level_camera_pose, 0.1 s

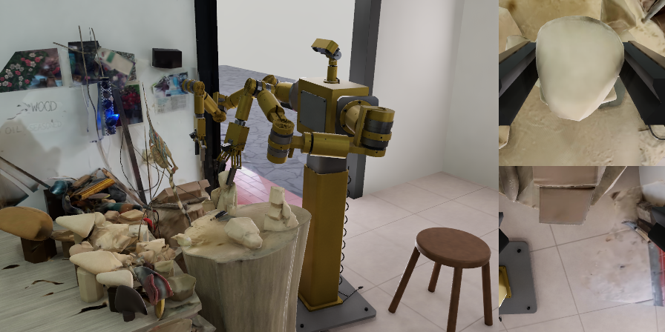R -260 755 2179, -2 100 -2, -36 1 93, 91. L -97 638 1581, -27 94 -21, -60 1 80, 54. Camera 841, 0 34 94, 100 0 0
R435689795498600498464501593091 L476659645473594479440501580054

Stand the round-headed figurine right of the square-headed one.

L489663654472594478440501580012
